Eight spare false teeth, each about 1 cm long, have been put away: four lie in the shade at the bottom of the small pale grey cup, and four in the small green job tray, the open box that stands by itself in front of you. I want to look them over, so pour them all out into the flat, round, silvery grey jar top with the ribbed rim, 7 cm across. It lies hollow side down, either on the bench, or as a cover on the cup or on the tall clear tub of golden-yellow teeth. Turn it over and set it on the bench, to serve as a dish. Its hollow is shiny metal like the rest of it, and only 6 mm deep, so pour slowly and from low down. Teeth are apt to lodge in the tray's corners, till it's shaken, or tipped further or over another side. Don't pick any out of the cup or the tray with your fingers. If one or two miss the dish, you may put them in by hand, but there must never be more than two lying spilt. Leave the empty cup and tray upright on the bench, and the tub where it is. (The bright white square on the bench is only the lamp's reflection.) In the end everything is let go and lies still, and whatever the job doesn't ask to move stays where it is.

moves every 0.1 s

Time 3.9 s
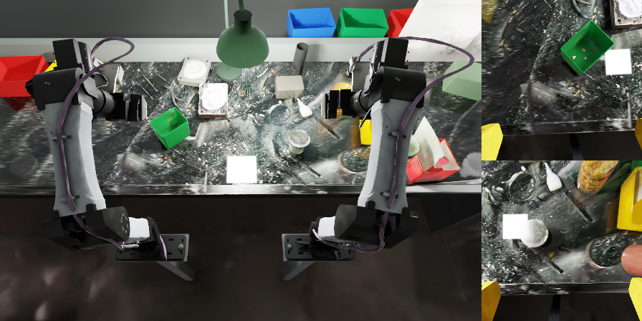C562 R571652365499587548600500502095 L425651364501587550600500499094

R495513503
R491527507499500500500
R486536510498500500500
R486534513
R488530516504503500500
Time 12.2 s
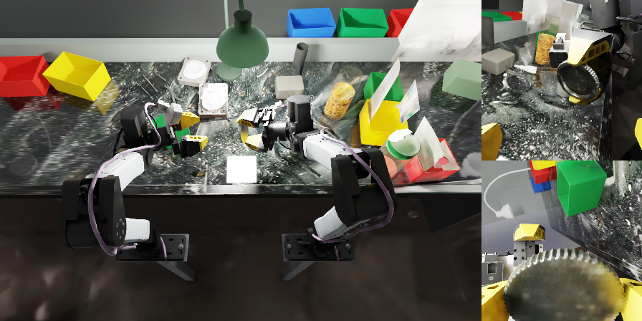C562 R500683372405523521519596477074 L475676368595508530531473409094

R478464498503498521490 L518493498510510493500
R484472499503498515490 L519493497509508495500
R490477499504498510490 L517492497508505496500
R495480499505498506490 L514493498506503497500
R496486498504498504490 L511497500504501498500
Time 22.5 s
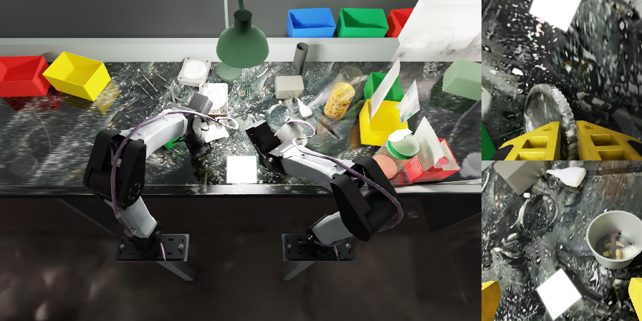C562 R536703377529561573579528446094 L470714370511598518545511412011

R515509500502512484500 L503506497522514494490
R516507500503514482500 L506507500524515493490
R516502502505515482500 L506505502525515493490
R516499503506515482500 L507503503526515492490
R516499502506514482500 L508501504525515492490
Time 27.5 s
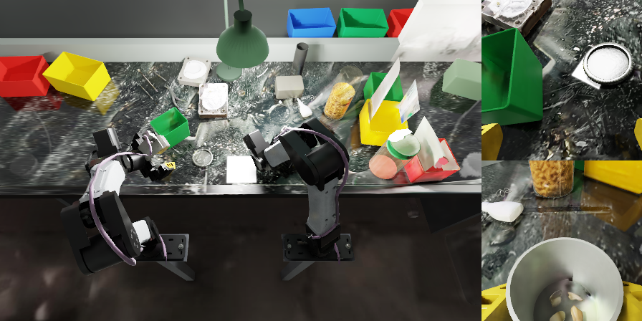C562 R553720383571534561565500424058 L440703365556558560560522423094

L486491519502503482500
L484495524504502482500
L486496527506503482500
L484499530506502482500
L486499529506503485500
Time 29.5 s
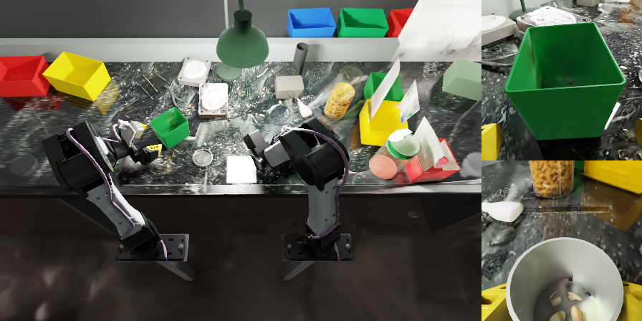C562 R553720383571534561565500424058 L427710384573530561564503423094

L501497502499500497500
L501498501
hold
hold
hold
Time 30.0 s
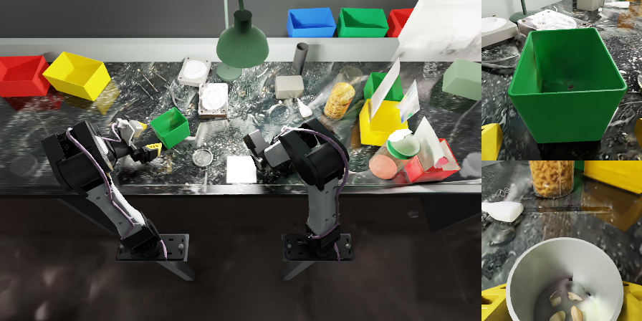C562 R553720383571534561565500424058 L427710384574529561564501423094

hold
R500492500
R499483499
R492476498497500502490
R484468498496499505490
R472468498496499509490
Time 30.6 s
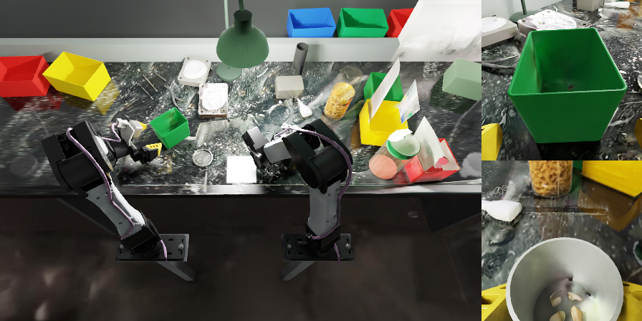C562 R552716383571539559565497424058 L427710384574529561564500423094

R464475494494498511490
R459485488490498512490
R459491484487499513490
R466493485488500511490
R466497484486500511490
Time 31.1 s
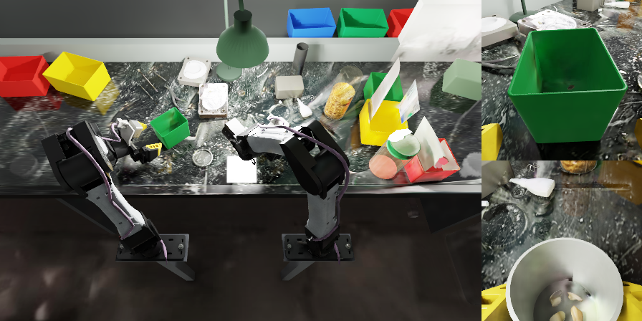C562 R535711381560556557569501427058 L427710384574529561564500423094

R465500482485500510490
R466499484486500510490
R462497484486499511490
R461497483485499511490
R464496484487499510490
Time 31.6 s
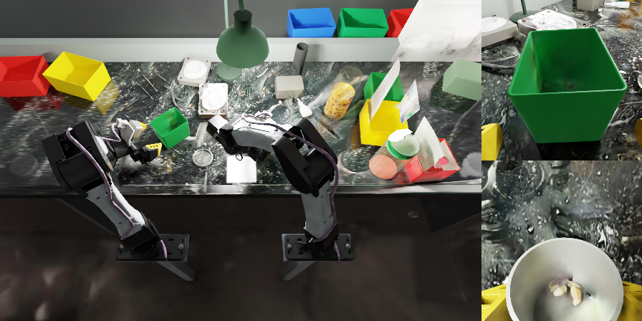C562 R520712378549573548570499429058 L427710384574529561564500423094

R462496483486499511490
R461496482485499511490
R464496484486499510490
R461496484486499511490
R461496482485499511490
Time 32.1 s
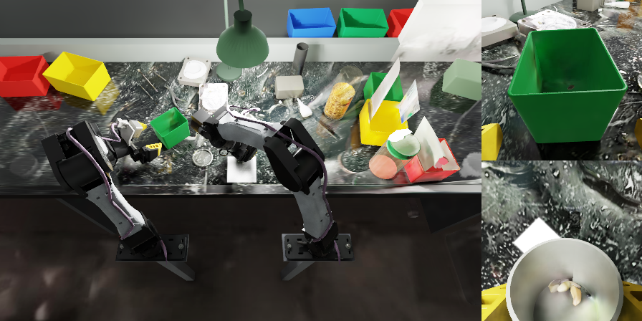C562 R504712374536586536572499431058 L427710384574529561564500423094

R463496483487499510490
R461495482486498511490
R460495480485498511490
R463495482486498510490
R461495482486498511490
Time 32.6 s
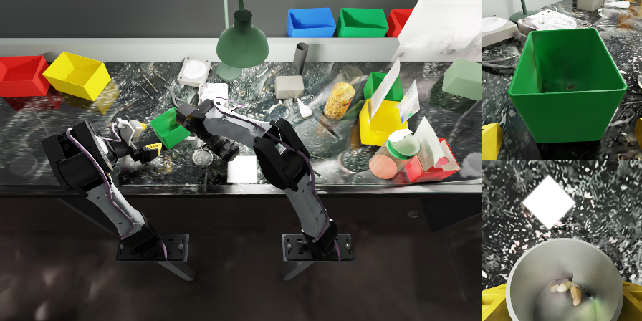C562 R488711371521595524574500433058 L427710385574529561564501423094

R460495480485498511490
R462494481486498510490
R460494480485498511490
R462494479485498511490
R464494480485498510490
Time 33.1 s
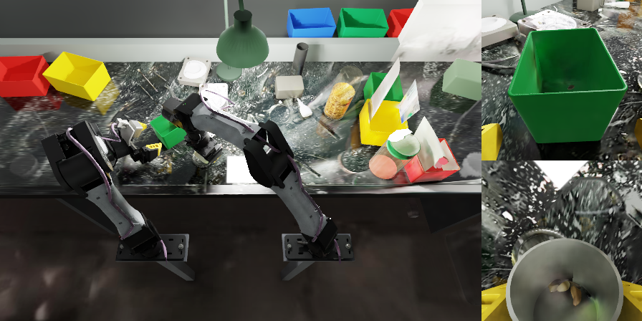C562 R472711368506599509575502434058 L427710385574529561564501423094

R477494482489499507490
R481497482488499507490
R484499483488499507490
R481500486488499508490
R483500489489499508490
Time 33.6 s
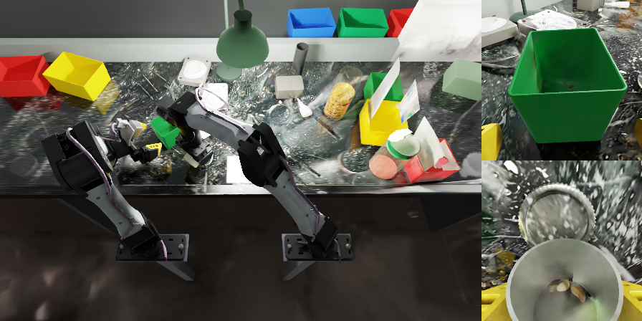C562 R464713364496600497576501435058 L427710385574529561564501423094

R488501490490498507490
R493501491491498507490
R496501494491499507490
R497504496491499507490
R497504497492499507490
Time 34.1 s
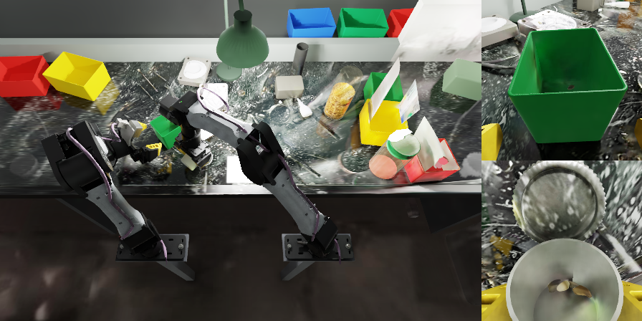C562 R462715363489599487576500435058 L427710385574529561564501423094

R496505497493498506490
R496503495494498505490
R496500495496498503490
R498499495497499502490
R499498496
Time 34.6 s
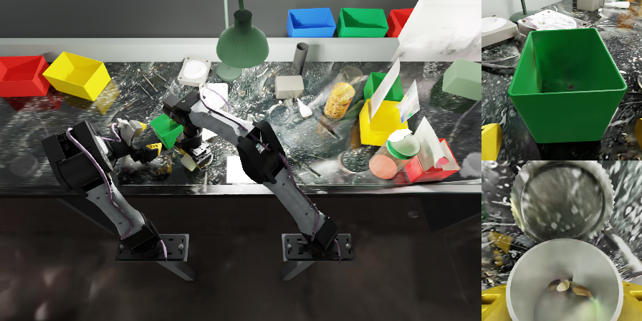C562 R461716362485597483576500435058 L427710385574529561564501423094

R499499496
R499498497
R500498497
R500498498
R501499498
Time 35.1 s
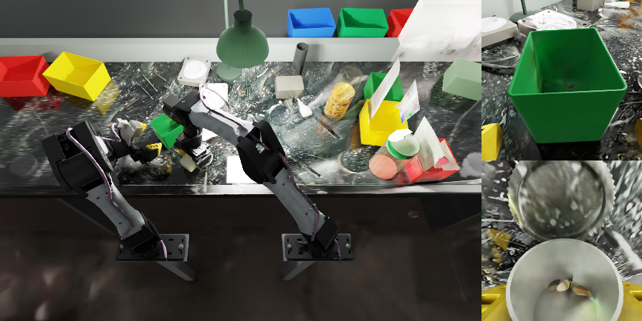C562 R461716362484597481576500436058 L427710385574529561564501423094

R501499499
hold
hold
hold
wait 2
R500499501498500502490 L502502502
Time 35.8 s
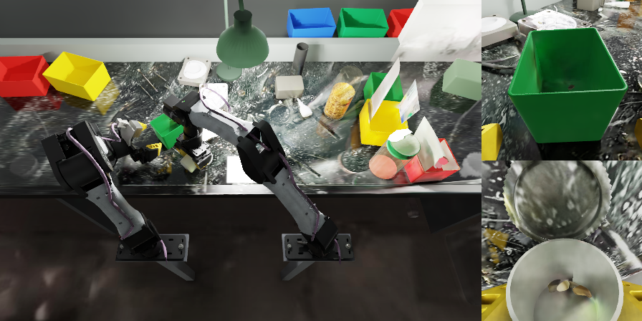C562 R461716361484597481577499436058 L427710385574529561564501423094

R500500502496500504490 L505504504
R501501502493500507490 L509508507
R501502502490500509490 L513511509
R500503501491499509490 L514513512
R499504498492499508490 L512515513
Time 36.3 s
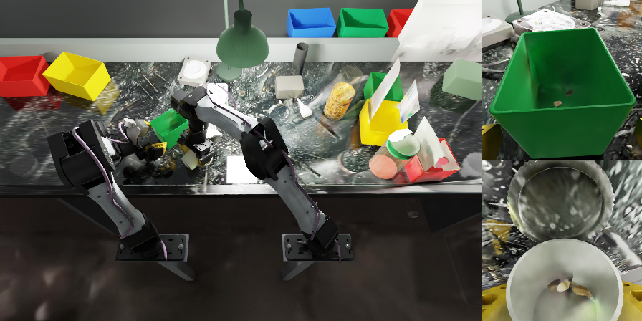C562 R462715363477593473576500435058 L432712387574529561563502422094

R498505496493498506490 L510515513
R497504495494499505490 L508513512
R497504496495499504490 L505509510
R499503498496499504490 L504508509
R499503499496499503490 L504508507
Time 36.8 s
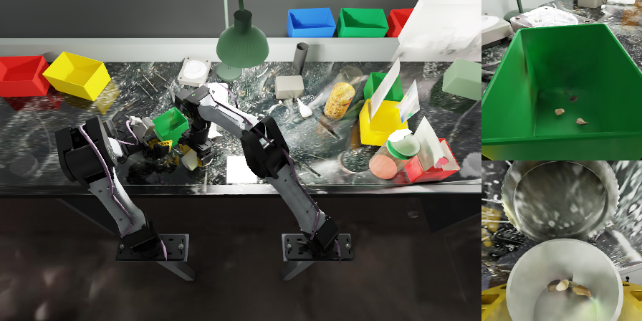C562 R462716363472590468577500436058 L435714391574529561564502423094

R500503499496500503490 L506510506
R500503498495500503490 L504509503
R500500498495500504490 L502508502
R500500498494500504490 L500506501
R500501498494500504490 L500506501
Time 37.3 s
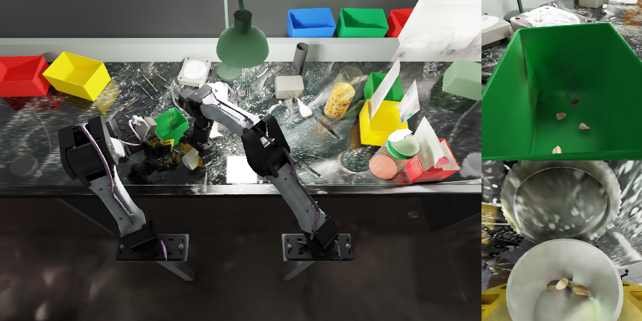C562 R462716363469588464576500435058 L436715392573529562564502423094

R500501498494500504490 L501507500
R499500498494499505490 L501507500
R498498498494499506490 L501506499
R498498498494499506490 L501504499
R499498498494500505490 L501501500500500499460
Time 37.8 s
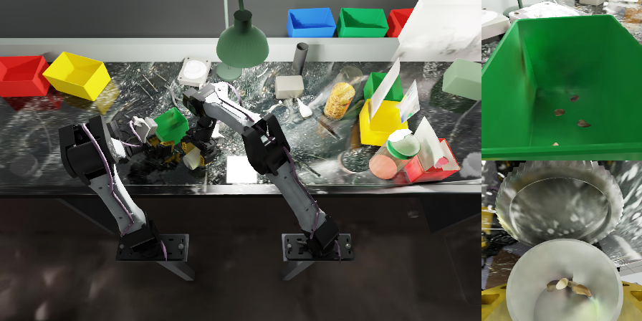C562 R463717364465584458576500436058 L436717392573529562564501423087

R499497498494500505490 L500500500500500499460
R499497498494500505490 L500500500500500500460
R499497498494500505490 L500500500500500500460
R499497498494500505490 L500500500500500500460
R499498498494499505490
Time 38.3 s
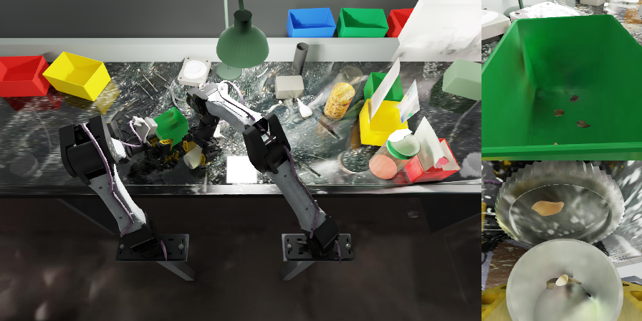C562 R463717364462580454576500435058 L436717392573529562564500424080

R499497498494499506490
R499497497493500506490
R499497496494500504490
R498497496496500503490
R498497496497500502490
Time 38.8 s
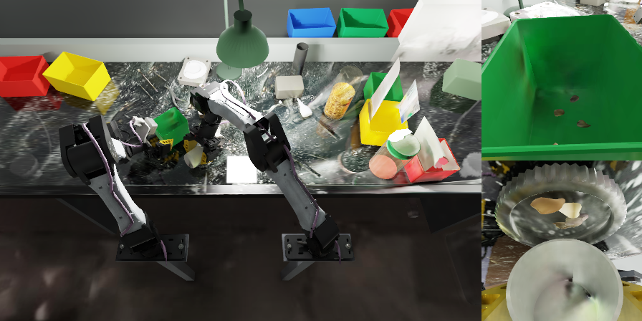C562 R463716364459577451576500435058 L436717392573529562564500424080

R498497496497500502490
R498498496
R499498497
hold
hold
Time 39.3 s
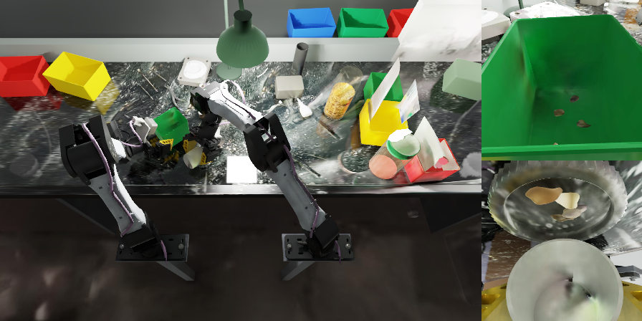C562 R463716363457575449576500436058 L436717392573529562564500424080

hold
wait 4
R500494500503500498490
R499489499505500496490
R500484495509500492490
R501479491513500489490
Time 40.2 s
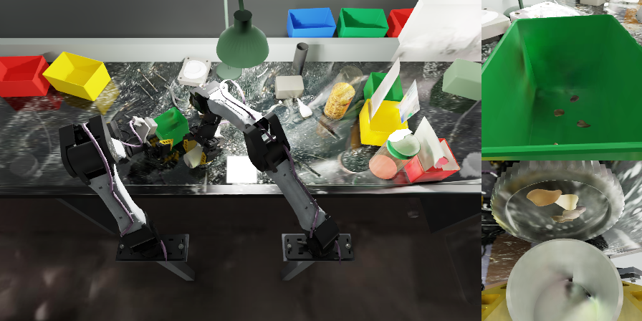C562 R463716363460577451576498435058 L436717392573529562564500424080

R502483479517499486490
R503485471521499484490
R507491473524499484490
R509497481527500484490
R519500496528502484490
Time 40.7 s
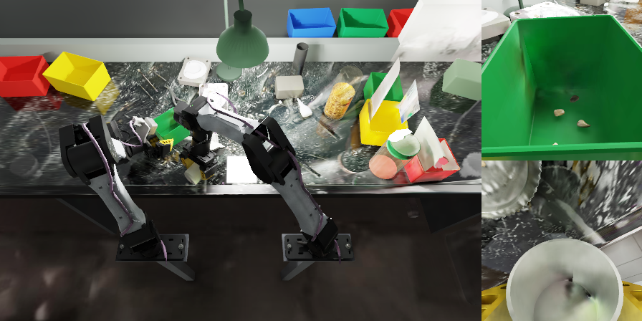C562 R466715348481591464580492440058 L436717392573529562564500424080

R526500506528503483490
R533496516529504483490
R538493521529504483490
R543490523529504483490
R545489524529503483490
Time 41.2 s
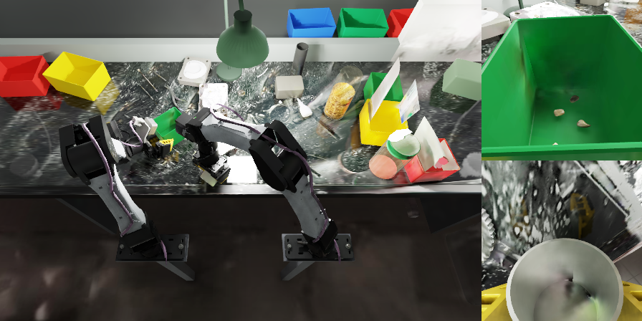C562 R480718350503599487577490437058 L436717392573529562564500424080

R546488525528502483490
R546487526528502483490
R534487523523502487490
R535486524523502488490
R538485526524502487490
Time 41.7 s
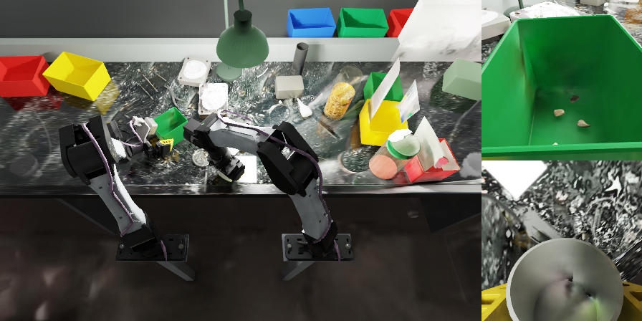C562 R494718355521597508575489435058 L436717392573529562564500424080

R536485523522502489490
R539483527523503488490
R541483529524503487490
R537484526522503488490
R540483527523502487490
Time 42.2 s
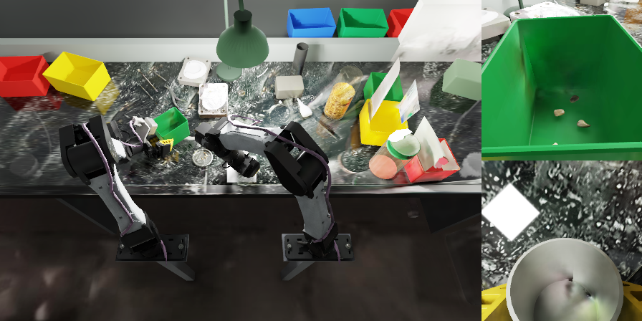C562 R508718360536591522572488432058 L436717392573529562564500424080

R542482529525502487490
R538481526523502488490
R539480528524501487490
R540479530525501486490
R537480526523500487490
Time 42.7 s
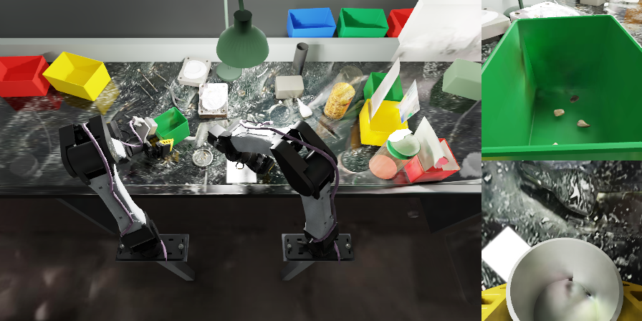C562 R522718367549580535569489428058 L436717392573529562564500424080

R539478527524500486490
R540477529525500485490
R535477526523500486490
R538476527524500485490
R539475528526500484490
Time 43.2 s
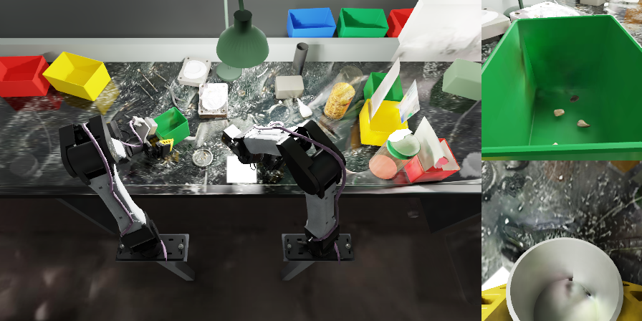C562 R536718373560566546567491426058 L436717392573529562564500424080

R535475524524500486490
R534474526525501486490
R531474525525500486490
R525474521522500488490
R521479518520501489490
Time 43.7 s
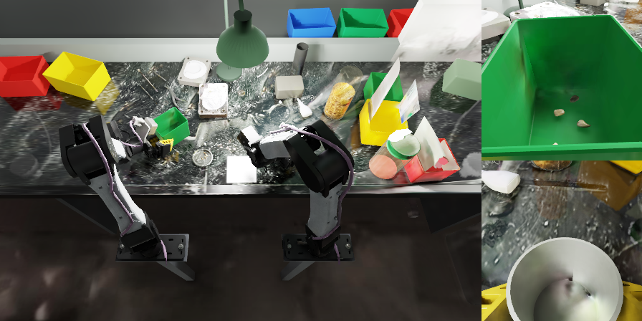C562 R549718379567550554566492426058 L436717392573529562564500424080

R515482517520501491490
R514486514519502492490
R512487510515502493490
R508490508513502494490
R506492505511502494490
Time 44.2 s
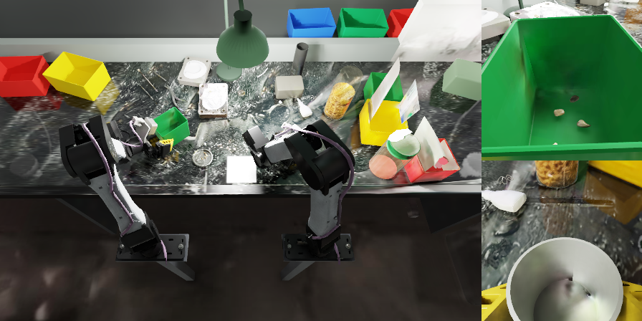C562 R551719383568543560567497426058 L436717392573529562564500424080

R507495502510503495490
R507496501509503495490
R507498500508503496490
R507500498507503496490
R507500497505503496490
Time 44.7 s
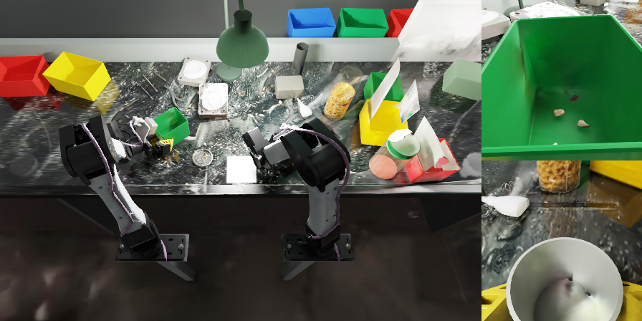C562 R552720384569538561567499426058 L436717392573529562564500424080

R507500496504503497490
R506500496503502498490
R506500496503502498490
R506500495503502498490
R506500495503502498490
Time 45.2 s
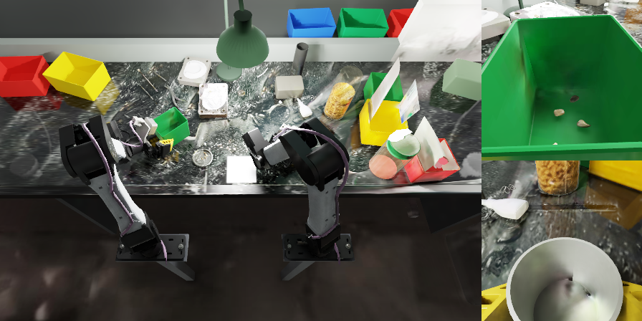C562 R552720384570536562566500425058 L436717392573529562564500424080

R505500496502502498490
R504500497
R503500498
R502500498
hold
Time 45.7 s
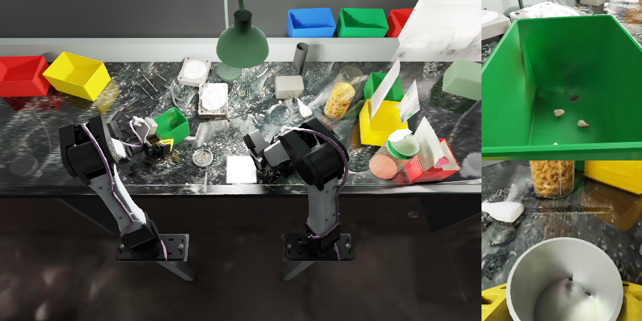C562 R553720383571534561565500424058 L436717392573529562564500424080

hold
hold
R500500500500500500537 L501492499
R500500500500500500537 L501483498
R500499500500500500531 L507471492494497498490
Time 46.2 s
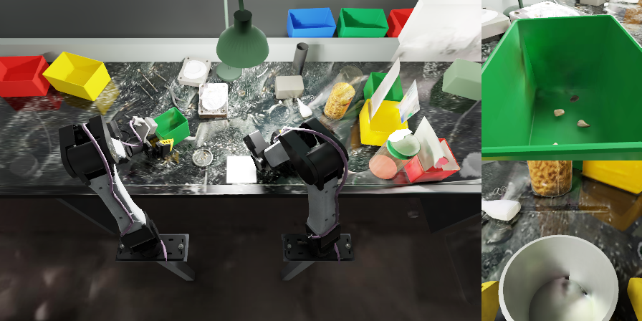C562 R554720383572534561565498424093 L436716391573530562565499424080

R498497502 L512460486489494496490
R494491500 L518461482485492494490
R491486497 L520470480482490492490
R485477494 L520483478477488491490
R480468492503499502500 L519489476475487490490
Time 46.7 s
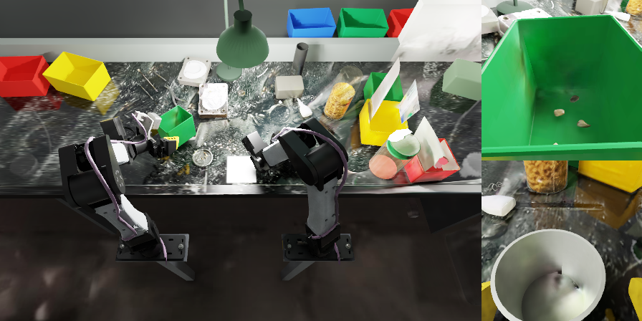C562 R553719381572536559565496424094 L444705384570537561570480432080

R482456489505498502500 L518487478475486491490
R488450486505498501500 L517486478476485491490
R504450482503500500500 L516487480478486492490
R514452482 L514490481479487492490
R519457483501502498500 L511492484482488493490
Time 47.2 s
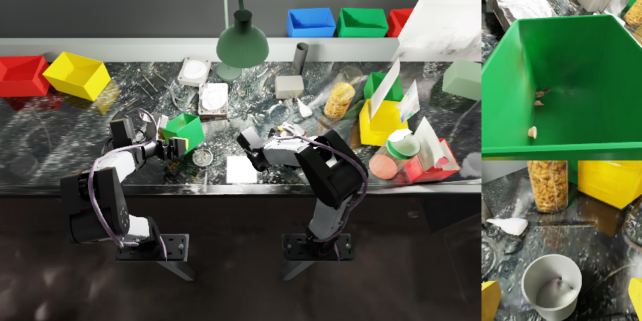C562 R551704376570536562566502425094 L452701375566547559575457450080

R514471487 L513492482481488493490
R509485492499501496500 L516490479479487493490
R505493495499500496500 L519488477478486493490
R503493497 L520488476477485493490
R502492498 L519489476476485493490
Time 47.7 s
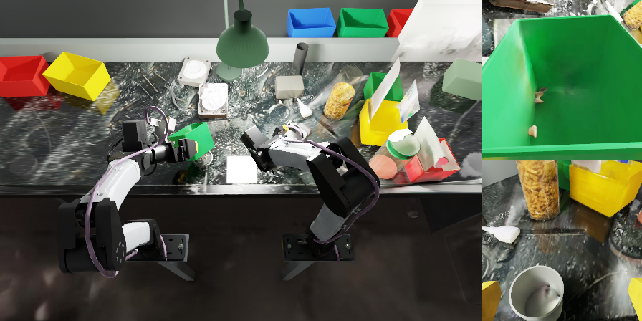C562 R553701373571536561565500424094 L462699366564557553576440473080

R501491499 L518489477476484493490
R501491500 L518486478477483493490
R500492500 L519481481479483494490
R500494501 L518479484480483494490
R499497501 L515480487482484494490
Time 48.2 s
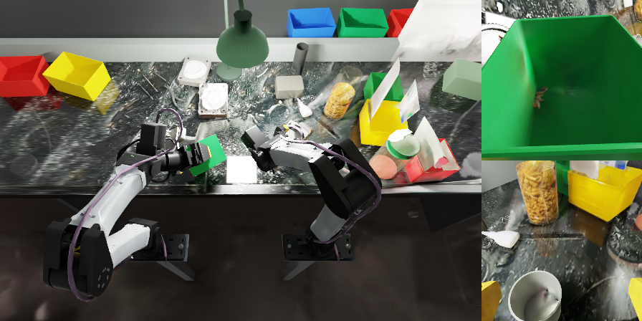C562 R554699373571534561565500424094 L472698354561568541573431504080

L510483491486485495490
L508487493486487494490
L508488496486489492490
L506487500490491493490
L505489504492494493490
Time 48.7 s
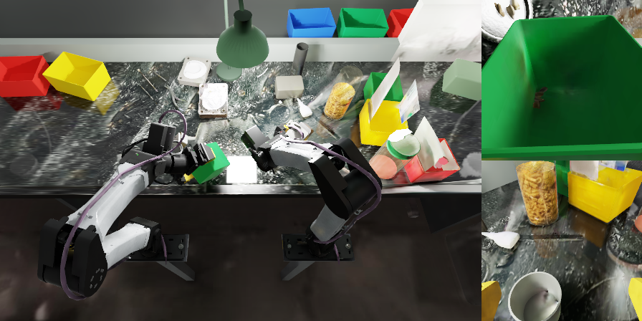C562 R554698373572534561565500424094 L474700350560573533567432529080

L504490506495497492490
L504490508496498491490
L503490509497499491490
L503490509498499491490
L504489509499500491490
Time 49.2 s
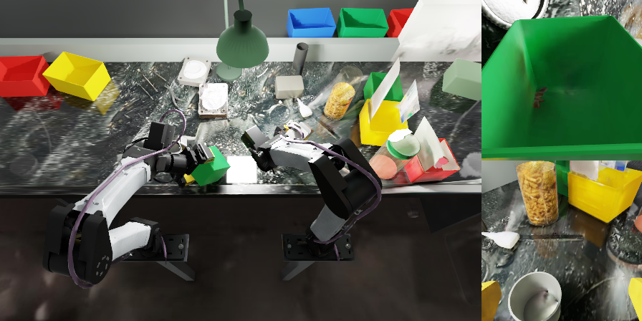C562 R554698373572534561565500424094 L474703350563573526562433539080

L505486509501501492490
L505484509504501494490
L505482509505501495490
L504482509506501495490
L504482509506501496490
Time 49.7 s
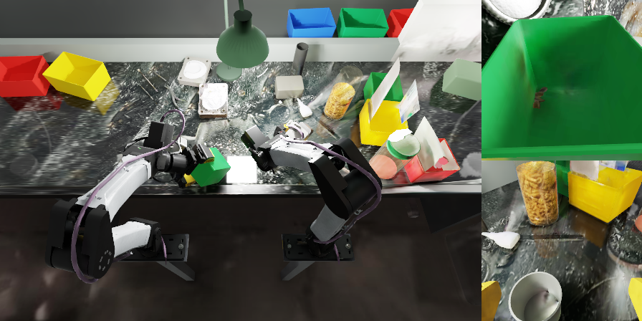C562 R554698373572534561565500424094 L474704349565572524560432542080

L504482509506501496490
L503484509506500497490
L502488506505500497490
L501493503503500498490
L501497501
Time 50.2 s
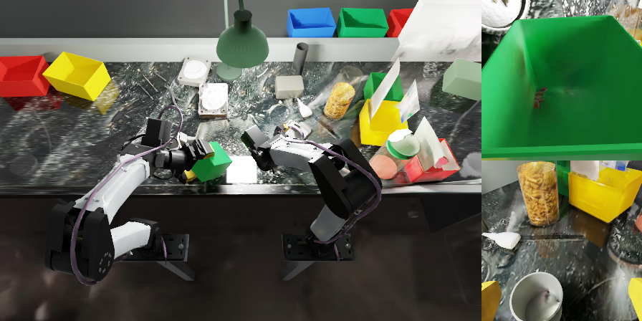C562 R554698373571534561565500424094 L475700352568569527558428538080

hold
hold
hold
L500505503498500498490
L501510505496500496490
L499510507492500493490
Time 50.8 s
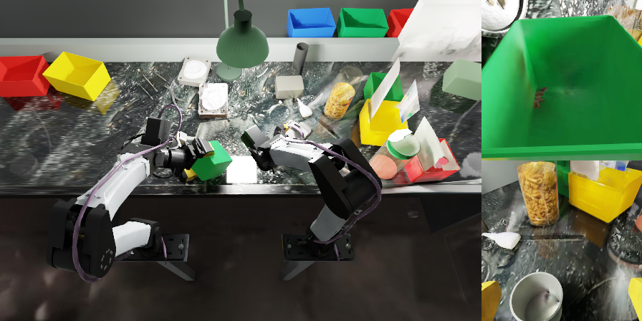C562 R554698373571534561565500424094 L475700353569567526556427539080

L497508507489501491490
L497503505491501492490
L499499502493502493490
L501500496493503494490
L500502495492503495490
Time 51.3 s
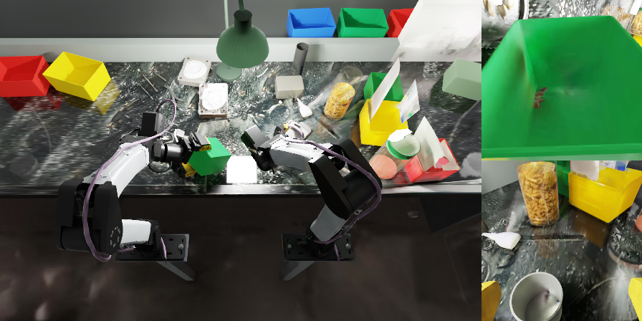C562 R554698373571534561565500424094 L474701357575563522549426545080

L499504495491503495490
L499504495491502496490
L499503494491502496490
L499503494491502496490
L498503494491502495490
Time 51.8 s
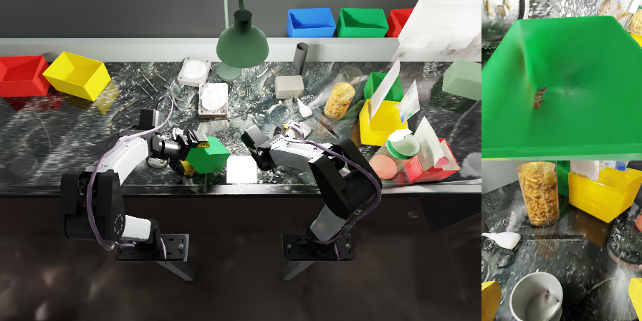C562 R554698373571534561565500424094 L473700359578560519546426549080

L498504494491502495490
L499504493491502495490
L499504493490502495490
L499503493490502495490
L499503494490502495490
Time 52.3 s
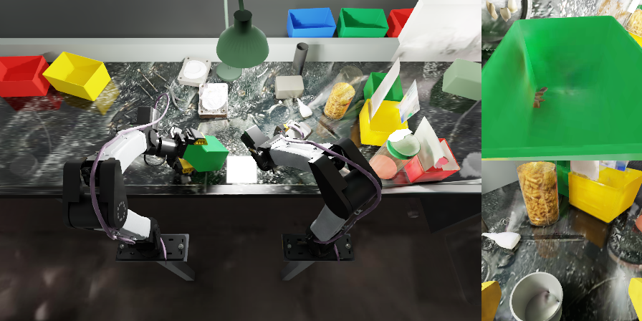C562 R554698373571534561565500424094 L471700360580558515542427553080

L499503493490502495490
L500503493490502494490
L499503492489502494490
L499503492489502494490
L500502492489502494490
